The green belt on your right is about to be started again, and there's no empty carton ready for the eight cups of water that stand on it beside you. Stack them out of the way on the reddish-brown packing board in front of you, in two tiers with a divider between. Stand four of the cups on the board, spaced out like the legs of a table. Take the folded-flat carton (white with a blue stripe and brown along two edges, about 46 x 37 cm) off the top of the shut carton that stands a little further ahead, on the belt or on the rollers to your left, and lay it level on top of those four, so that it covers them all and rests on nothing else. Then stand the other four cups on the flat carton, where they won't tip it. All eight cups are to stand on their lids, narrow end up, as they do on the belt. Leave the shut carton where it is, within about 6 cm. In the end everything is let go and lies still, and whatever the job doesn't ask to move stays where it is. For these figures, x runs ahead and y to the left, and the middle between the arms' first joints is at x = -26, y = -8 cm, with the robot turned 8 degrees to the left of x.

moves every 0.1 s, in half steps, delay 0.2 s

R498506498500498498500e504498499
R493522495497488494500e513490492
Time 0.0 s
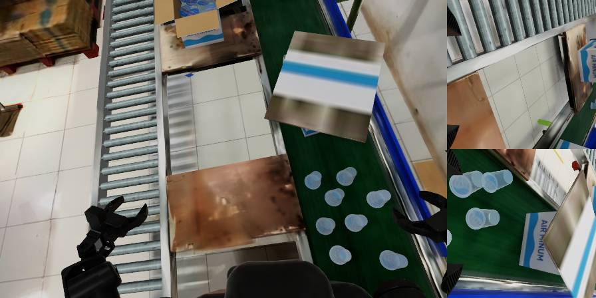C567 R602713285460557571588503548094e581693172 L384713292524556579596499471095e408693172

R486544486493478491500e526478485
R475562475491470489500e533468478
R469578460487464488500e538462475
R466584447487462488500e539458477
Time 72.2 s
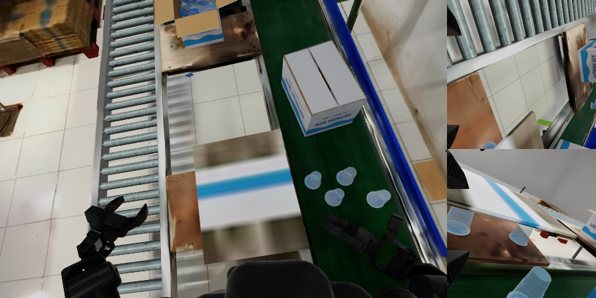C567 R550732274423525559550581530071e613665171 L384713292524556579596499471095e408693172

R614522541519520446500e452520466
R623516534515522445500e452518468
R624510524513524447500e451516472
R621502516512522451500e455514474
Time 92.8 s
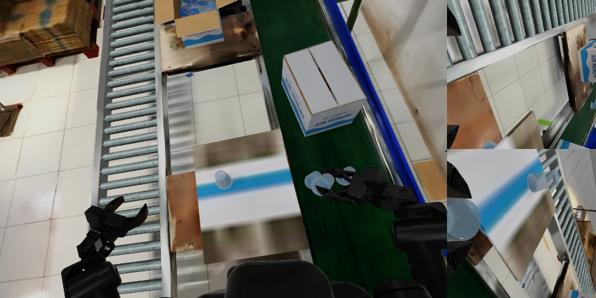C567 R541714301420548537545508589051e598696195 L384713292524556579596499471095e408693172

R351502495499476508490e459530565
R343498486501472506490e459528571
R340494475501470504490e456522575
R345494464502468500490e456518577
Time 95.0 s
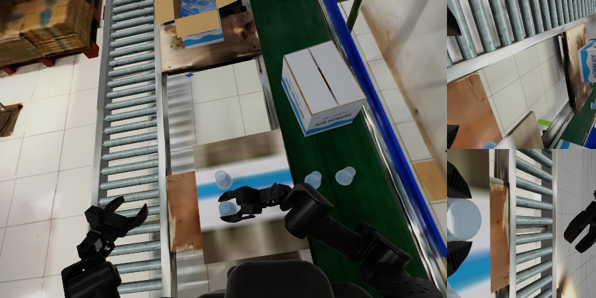C567 R460718279416553489487500599051e575704236 L384713292524556579596499471095e408693172

R500508500
R502506500500500500522e509496507
R502504498500500500522e509496507
R502502500500500498518
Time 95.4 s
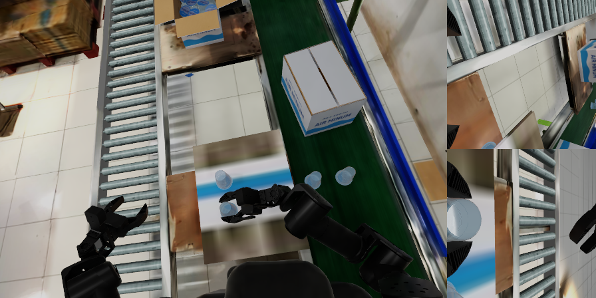C567 R460721279416553489487500599052e575704235 L384713292524556579596499471095e408693172

R500504500500500498508
R502504500
R502504500
hold
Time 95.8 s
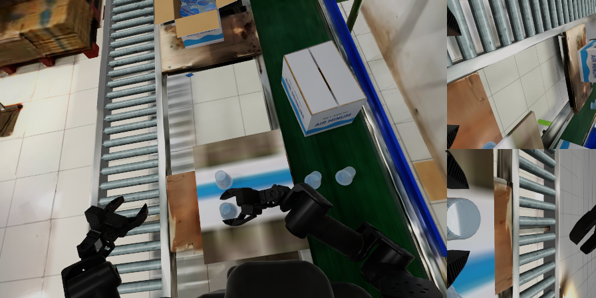C567 R460721279416553489487500599071e576704236 L384713292524556579596499471095e408693172

hold
R510492501
R518480502
R534452504
R548432506
R553420511
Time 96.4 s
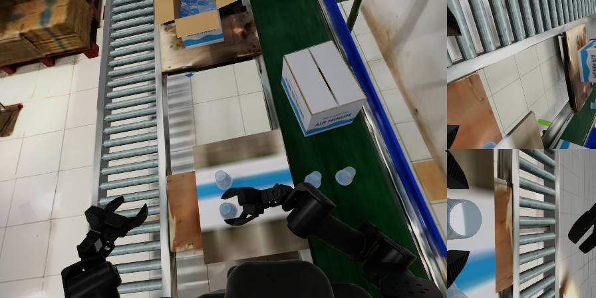C567 R462718279416554489487500599071e578703236 L384713292524556579596499471095e408693172

R553422509
R539442507
R526462505
R512484502
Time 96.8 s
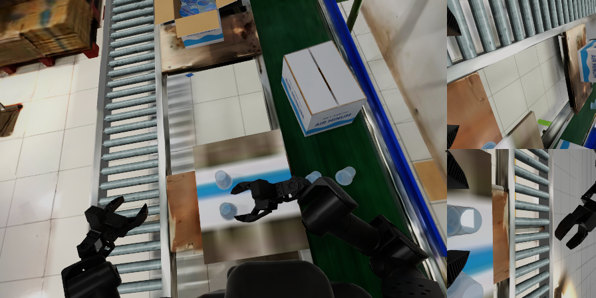C567 R472703280416553489487500599071e582701240 L384713292524556579596499471095e408693172

R504496501
hold
hold
R509506509498502500500e503502494
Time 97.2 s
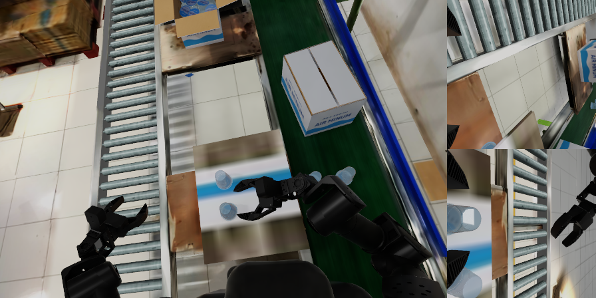C567 R475700281416553489487500599071e584700240 L384713292524556579596499471095e408693172

R532520536498510500500e513504479
R565544571496522499500e525506459
R603570594495530495500e536504442
R642592603493536491500e541502431
R677606594494538487500e546496421
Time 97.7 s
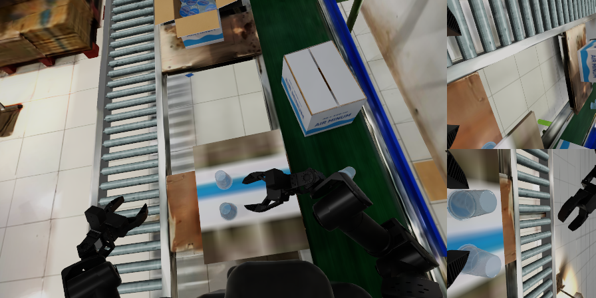C567 R484705291415553497497500600071e587700235 L384713292524556579596499471095e408693172

R706616573494538483500e551488416
R720614549493536479500e549482418
R717602524493532477500e544478427
R693580503495524479500e537476436
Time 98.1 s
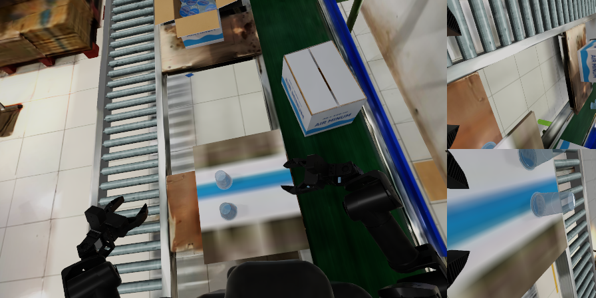C567 R520726309423561517523502597071e596699220 L384713292524556579596499471095e408693172

R653560490496518483500e528478451
R594536490497510490500e518486470
R539516493499504496500e506494489
R510504497
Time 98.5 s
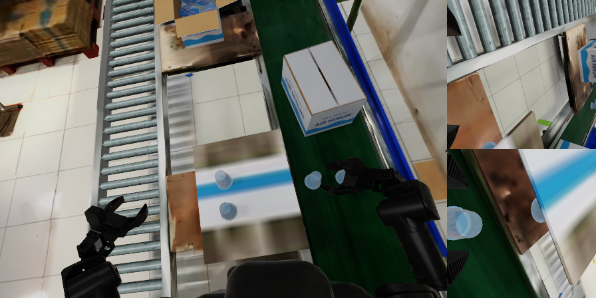C567 R555740310435571526537500593071e603695209 L384713292524556579596499471095e408693172

hold
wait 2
R487522506e493506509
R455568522e474520527
R421598530e458530541
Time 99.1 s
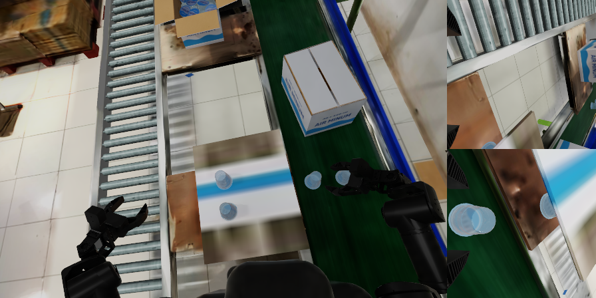C567 R558742310436572527538500592071e603695208 L384713292524556579596499471095e408693172

R427582519e463524536
R463536507e482510518
R493506505
R499498504
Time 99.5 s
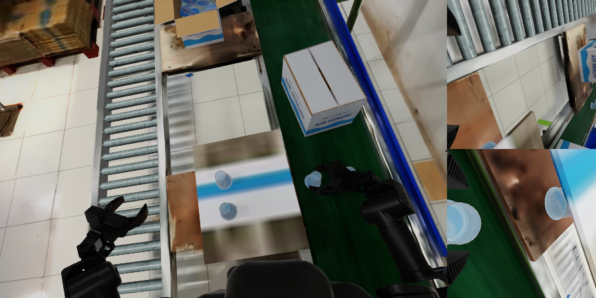C567 R546757314436572526538500592071e598699213 L384713292524556579596499471095e408693172

hold
hold
R500498502500500500460
R500498502500500500460
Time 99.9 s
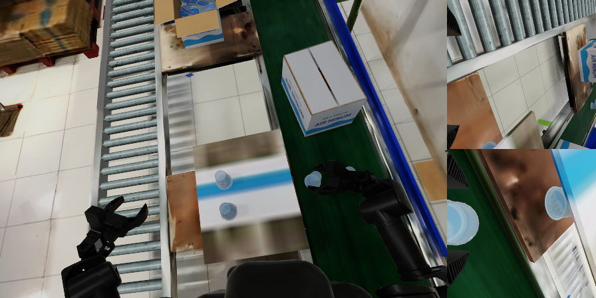C567 R546758314436572526538500592071e597699214 L384713292524556579596499471095e408693172

R500500502500500500460
R500500500500500500473
R500500500500500500473
R500500500500500500473
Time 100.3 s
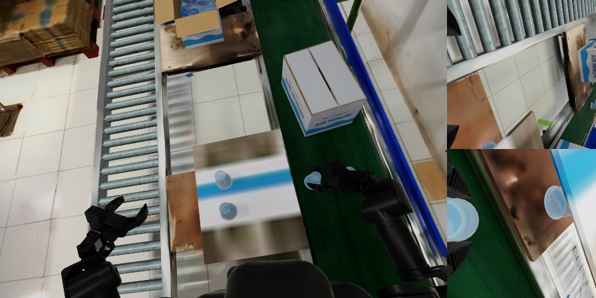C567 R546757315436572527538500592052e597699214 L384713292524556579596499471095e408693172

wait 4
R496488503e499500506
R484458514498498500490e502498518
R468414526500494502490e503496537
R455374533504492502490e504494549
R451356522502492502490e505490555
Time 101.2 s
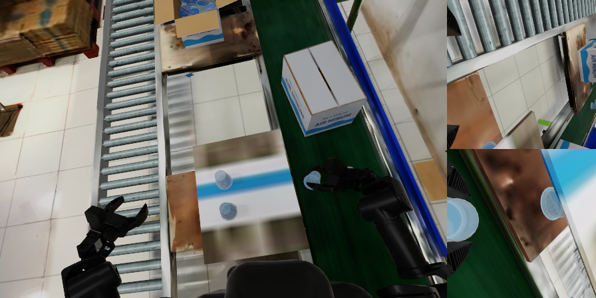C567 R544753315436573524538503592052e597699216 L384713292524556579596499471095e408693172

R449352507501492504490e505488555
R456364498503494504490e506486549
R465392491504494502490e505488539
R477432491504496502490e503492525
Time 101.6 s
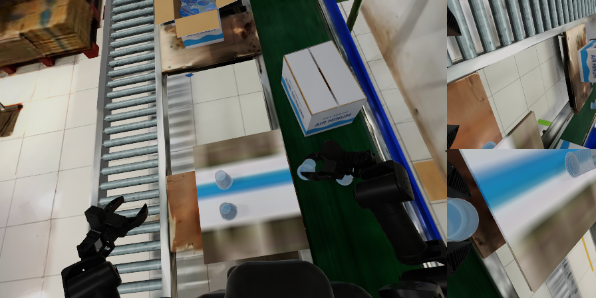C567 R535726318433572521534505594052e598697226 L384713292524556579596499471095e408693172

R488470496e501496510
R496492499
R500496502
R500496502
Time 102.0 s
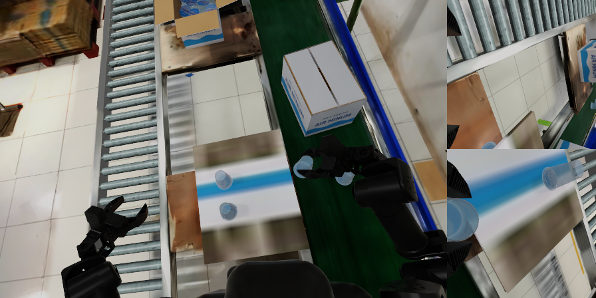C567 R531715316432570520532504595052e598696231 L384713292524556579596499471095e408693172

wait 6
R484502502500496500490e493502509
R439510502498490502490e466512528
R383518499498480502490e435520548
R342518492500470500490e413520563
R333510484504466497490e409512567
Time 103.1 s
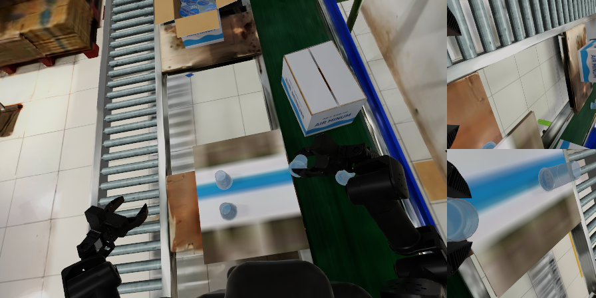C567 R523715317431570517528504596052e594697235 L384713292524556579596499471095e408693172

R353502479505468495490e420502558
R406498482503478494490e446498539
R461498493502490498490e478498515
R492502499
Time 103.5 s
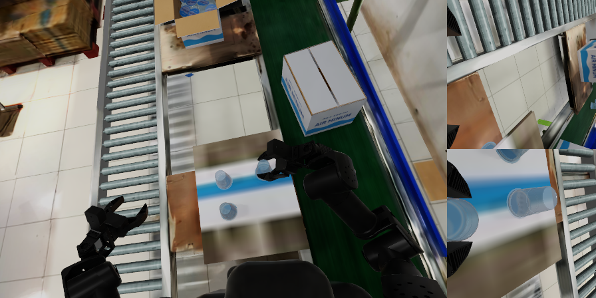C567 R493717314431572504507501600052e578699246 L384713292524556579596499471095e408693172

hold
hold
hold
hold
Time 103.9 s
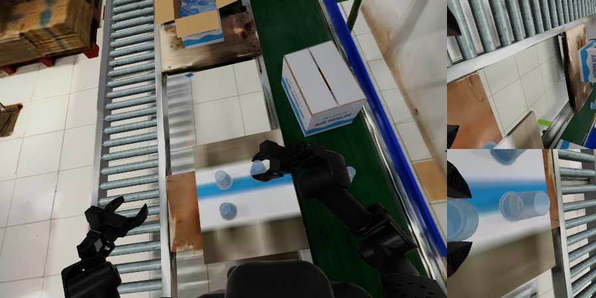C567 R490717314431572503504500600052e576699248 L384713292524556579596499471095e408693172

R500514498
R500526498
R500532498
R498522498
R498510498
R498504498e509496505
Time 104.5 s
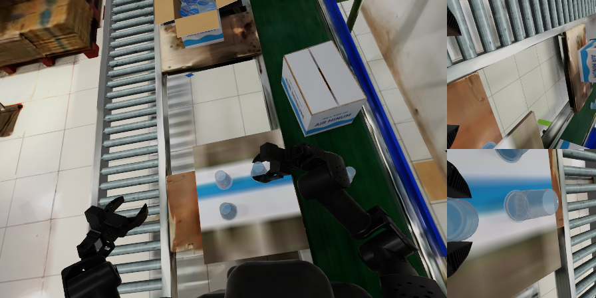C567 R491721314431572503504500600052e576700246 L384713292524556579596499471095e408693172

R498502500500500500521e509494505
R500502498500500498521
R500502498498500500518
R500502500500500500508
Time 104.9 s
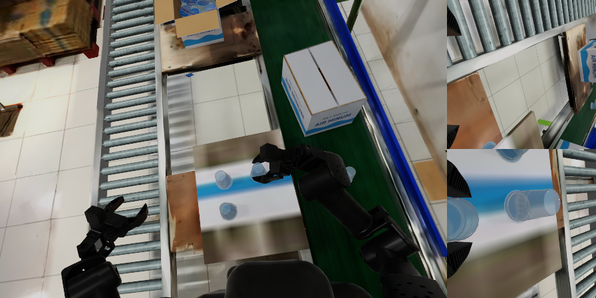C567 R490722314430572503504500600059e577699246 L384713292524556579596499471095e408693172

hold
hold
hold
hold
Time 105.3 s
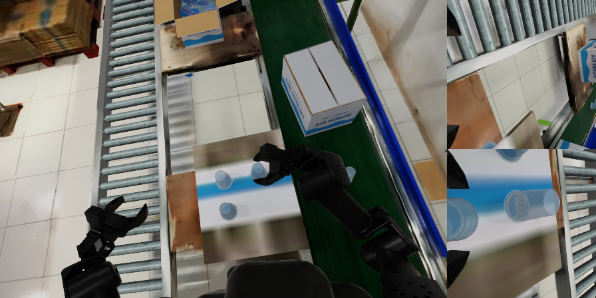C567 R490722314430572503504500600072e578699246 L384713292524556579596499471095e408693172

R508490499
R516480498
R534452498
R549430498
R552418503
R552420501
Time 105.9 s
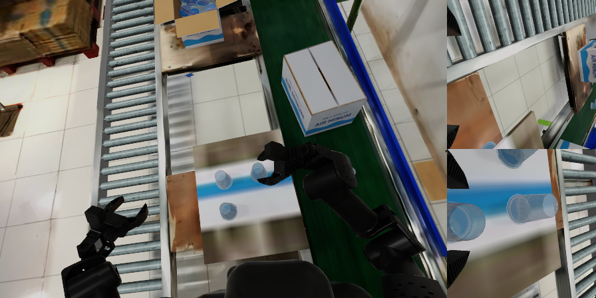C567 R495716313431572502504501600072e581697247 L384713292524556579596499471095e408693172

R538440501e543466524
R524462501e536468519
R512482502
R502494500
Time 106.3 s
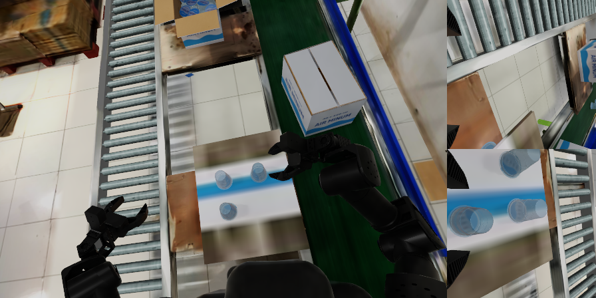C567 R504702313430572503504500600072e588692251 L384713292524556579596499471095e408693172

hold
hold
R504502502498502500500e500500498
R517510510498506504500e504508484
R538524521499514508500e507520463
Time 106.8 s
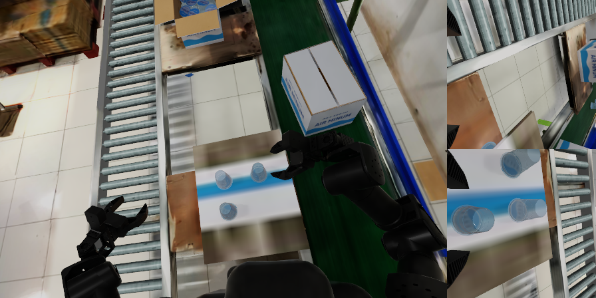C567 R505701313431572503504500600072e590691251 L384713292524556579596499471095e408693172

R561542528497520510500e509530443
R581556529494526511500e510532427
R607568528495532509500e513530413
R633582517495536507500e517526401
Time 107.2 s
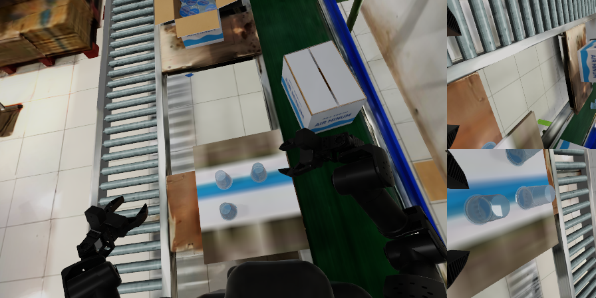C567 R514706318427568511515501599072e592695243 L384713292524556579596499471095e408693172

R655590506496540503500e516520391
R671596488494542499500e516510389
R677592473495540495500e516500391
R677584456495538493500e515492397
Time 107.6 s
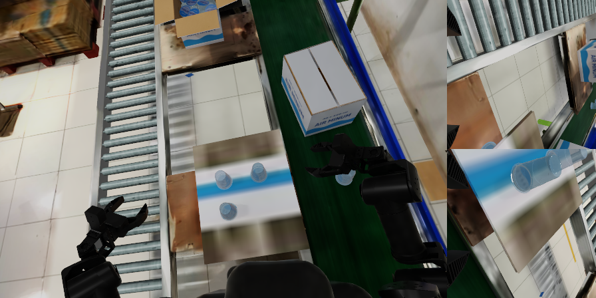C567 R543722322430565529540503592072e595699223 L384713292524556579596499471095e408693172

R666570447495534491500e514486407
R646554444495528489500e512482423
R611536454497520490500e507484442
R565522468499512494500e504490466
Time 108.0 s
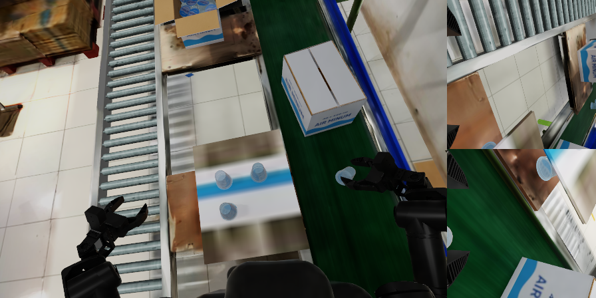C567 R577737314443570543562502578072e598698204 L384713292524556579596499471095e408693172

R524510485e500496486
R505504495
hold
hold
